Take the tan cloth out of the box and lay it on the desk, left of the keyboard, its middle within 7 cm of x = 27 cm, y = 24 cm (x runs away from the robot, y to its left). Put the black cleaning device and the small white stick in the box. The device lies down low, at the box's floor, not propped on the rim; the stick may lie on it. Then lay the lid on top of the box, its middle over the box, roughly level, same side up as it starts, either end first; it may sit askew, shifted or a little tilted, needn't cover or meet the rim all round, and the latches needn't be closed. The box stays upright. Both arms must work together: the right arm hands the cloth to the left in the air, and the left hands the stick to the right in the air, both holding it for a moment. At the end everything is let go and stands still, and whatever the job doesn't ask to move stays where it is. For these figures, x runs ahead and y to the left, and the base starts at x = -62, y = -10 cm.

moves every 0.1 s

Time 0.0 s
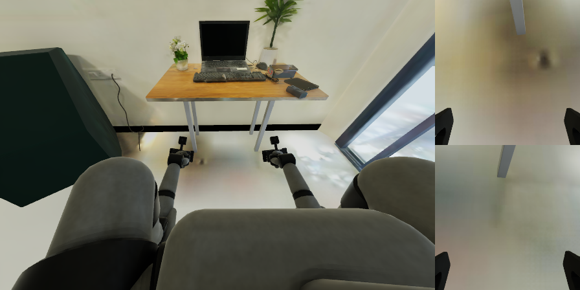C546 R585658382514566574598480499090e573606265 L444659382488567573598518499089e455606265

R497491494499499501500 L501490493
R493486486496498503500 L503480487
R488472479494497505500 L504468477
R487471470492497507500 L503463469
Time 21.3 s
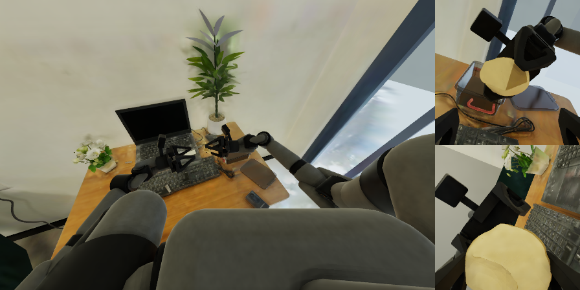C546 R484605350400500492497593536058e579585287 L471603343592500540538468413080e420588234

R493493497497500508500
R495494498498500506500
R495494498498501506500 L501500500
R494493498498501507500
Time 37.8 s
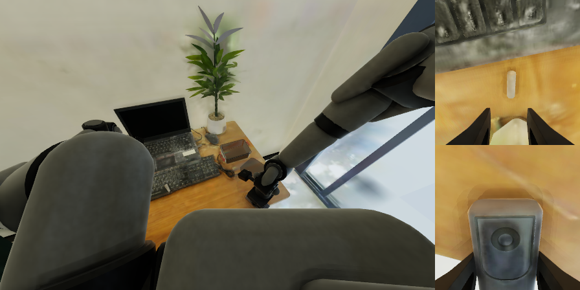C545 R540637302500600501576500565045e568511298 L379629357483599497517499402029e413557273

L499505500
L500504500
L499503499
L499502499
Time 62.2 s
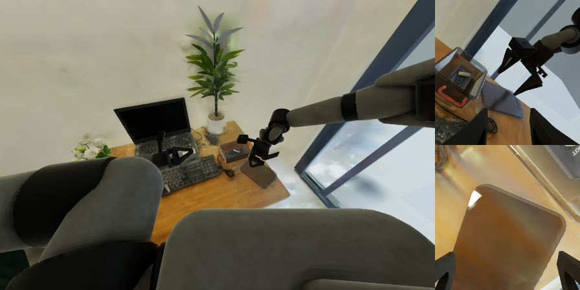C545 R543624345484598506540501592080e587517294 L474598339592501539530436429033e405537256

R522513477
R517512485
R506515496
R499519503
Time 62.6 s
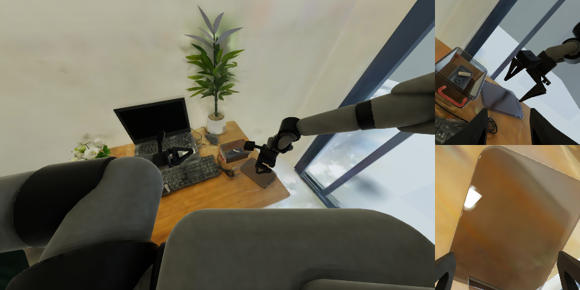C545 R549629339484599506541501591080e592518290 L474598339592501539530436429033e405537256

R498524500
R499519501
R498515502
R498513503
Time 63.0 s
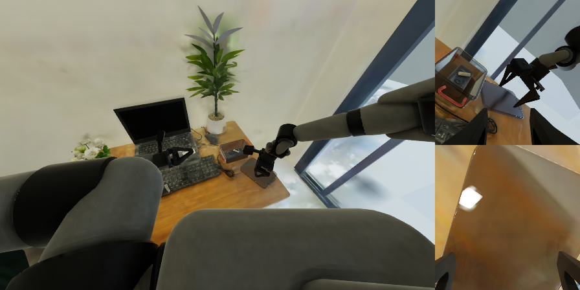C545 R549635339484598506541501591080e591522292 L474598339592501539530436429033e405537256

R498513502
R497510502
R498509502
R498510503
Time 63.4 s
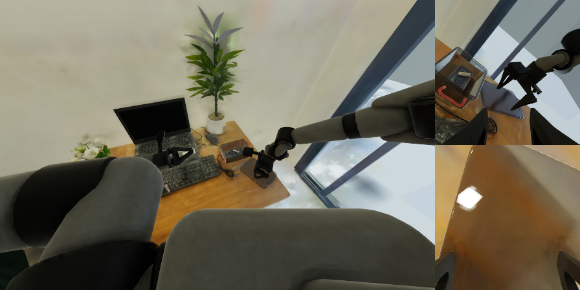C545 R549638339484598506541501591080e591524293 L474598339592501539530436429033e405537256

R498511503
R498509502
R498508500
R498508499
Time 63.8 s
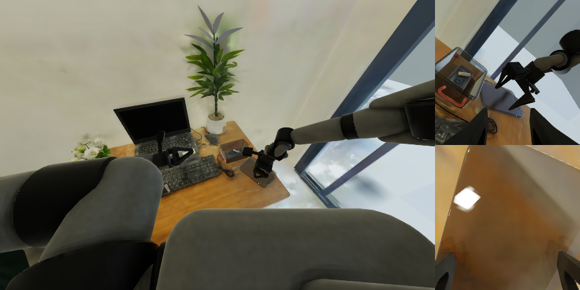C545 R549638340484598507541500591080e591525293 L474598339592501539530436429033e405537256

R498508499
R498508499
R498508498
R498508498
R498508498
R498508498
R498508498
R498508498
R500508497500495500500
R502507497501490499500
R506506495500487499500
R509506494500485499500
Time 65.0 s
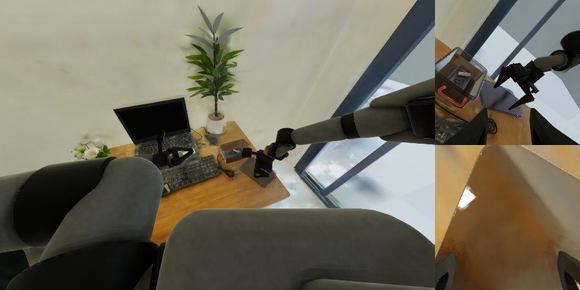C545 R548638341482598507528498596080e590524293 L474598339592501539530436429033e405537256

R512507493499485499500
R514508494499486498500
R516509495499486498500
R517509496500486498500
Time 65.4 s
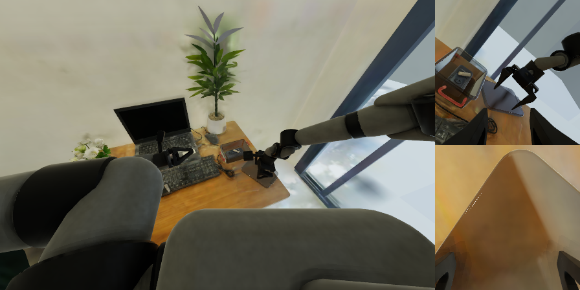C545 R549638340479598503507498600080e590522293 L474598339592501539530436429033e405537256

R518510496500486497500
R520509496500486496500
R522509497499486496500
R521507496499486497500
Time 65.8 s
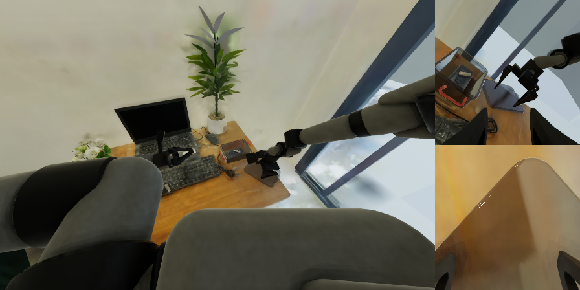C545 R552638340480598500487497599080e590520292 L474598339592501539530436429033e405537256

R517507496499492497500
R515509496499492497500
R515509497499488498500
R514508498500491498500e505507498
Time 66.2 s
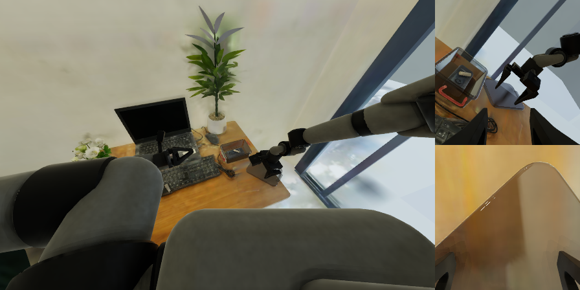C545 R555638340480598497474497596080e590520292 L474598339592501539530436429033e405537256

R513508497500494497500e505506498
R511508496499495498500
R508508495498496499500
R507509496
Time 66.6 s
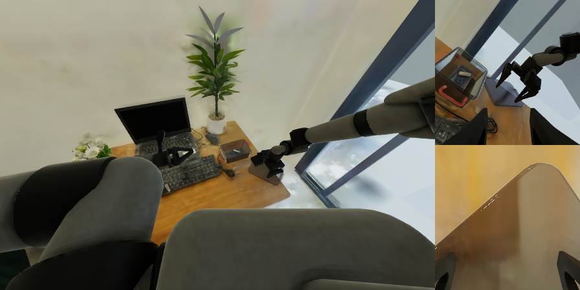C545 R557638340481598497468497595080e591520291 L474598339592501539530436429033e405537256

R505510496
R505510496
R500500500500500500500
hold
hold
R501502500
R501502500
R501502500
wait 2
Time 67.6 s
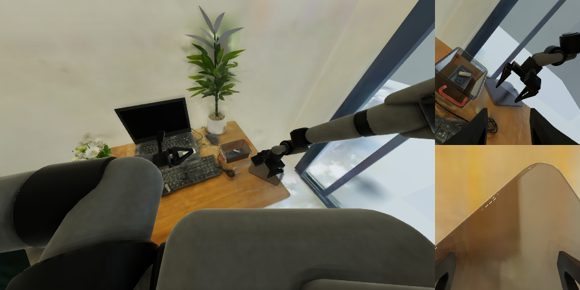C545 R557638340481598496469498595080e591520291 L474598339592501539530436429033e405537256

R501489500500500500460
R502478499500500500460
R505472500498505504467
R507473501496510508488
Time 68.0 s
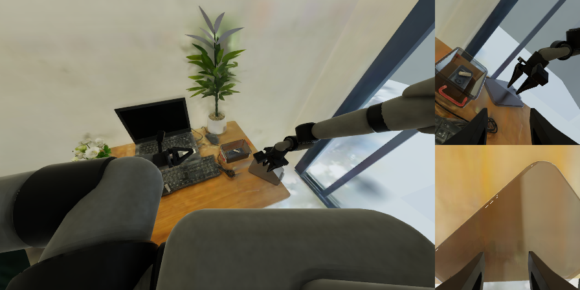C545 R559631339479598494472500596034e593516288 L474598339592501539530436429033e405537256

R508485498493512512500
R508494498493513513500
R508500498493515513500
R508504492491515513500
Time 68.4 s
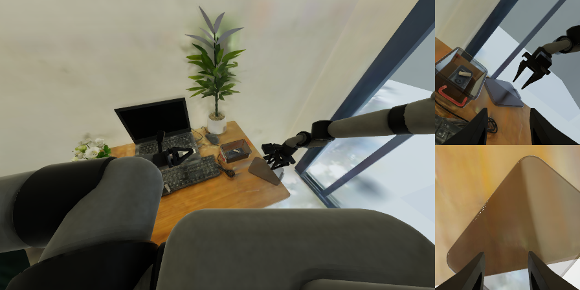C545 R562627338462592490490507599034e598517284 L474598339592501539530436429033e405537256

R508503494491515513500
R507501497492514513500
R507501496492514513500
R508502495492514513500
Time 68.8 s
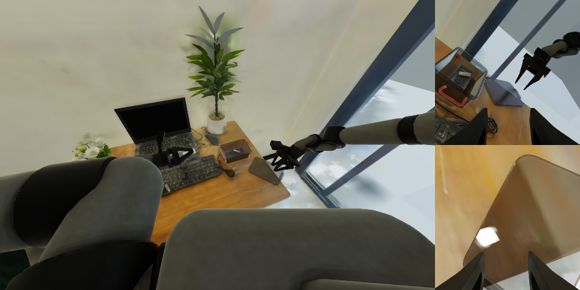C545 R565627337444582489508518598034e602521281 L474598339592501539530436429033e405537256

R508502496492515513500
R508501497492515513500
R508501496492514514500
R508501496492514513500
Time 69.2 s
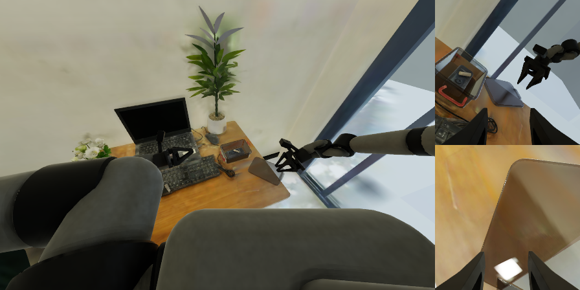C545 R568626335429570492522532592034e606525278 L474598339592501539530436429033e405537256

R509502496492515513500
R508502497492515513500
R510502497492515513500
R510502496492515512500
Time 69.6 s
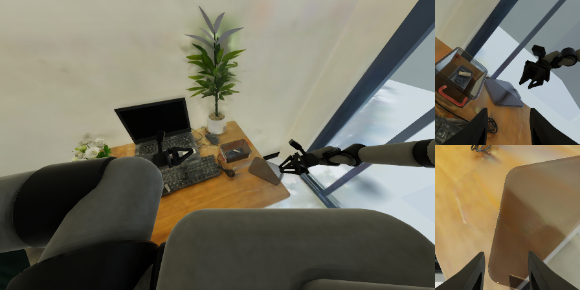C545 R571626334417555501532547582034e608529276 L474598339592501539530436429033e405537256

R510502497492515512500
R509502497492514512500
R510502497492514513500
R510502496492515513500e508513490
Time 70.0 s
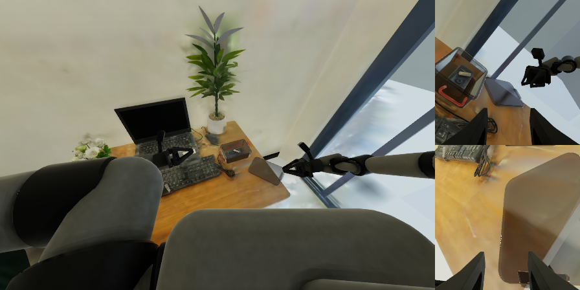C545 R575626334409541513537562569034e610533273 L474598339592501539530436429033e405537256

R511503497491515512500e508512489
R510503494491515512500
R508504494491515513500
R508502496492514513500
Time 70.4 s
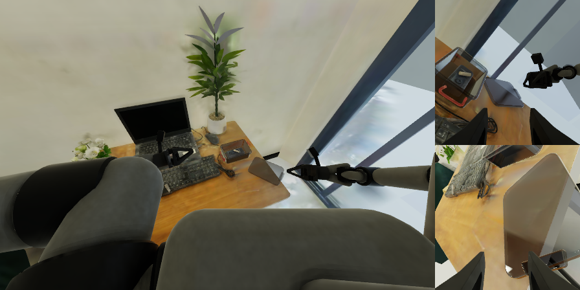C545 R579626332408527527538576552034e613536270 L474598339592501539530436429033e405537256

R508501497492514513500
R509501497492515512500
R509502497492515512500
R509501497492514513500
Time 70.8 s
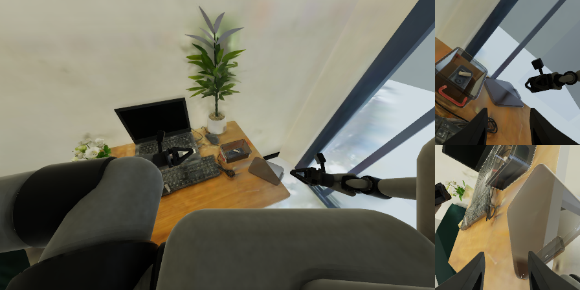C545 R583626331411516543533588536034e614538267 L474598339592501539530436429033e405537256

R509501497492514513500
R509501497492515513500
R507505498492515512500
R506509498492514512500
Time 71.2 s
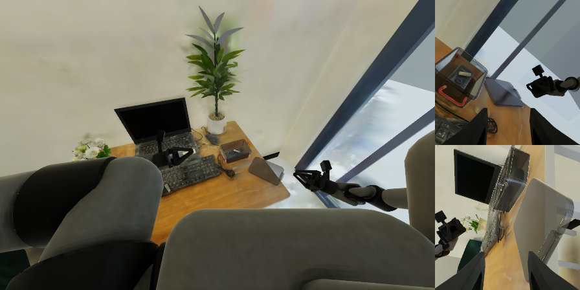C545 R587626330419506559522596520034e615540265 L474598339592501539530436429033e405537256

R501517499492514513500
R499522500492513512500
R496519499494508508500
R494516501496506506500e502518495
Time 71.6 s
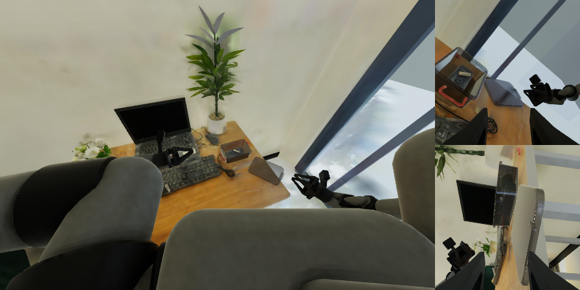C545 R587632330428502570510599508034e615545264 L474598339592501539530436429033e405537256

R497514504497507505500e503517493
R496517498496506505500
R498520492494505504500
R499514499497504503500
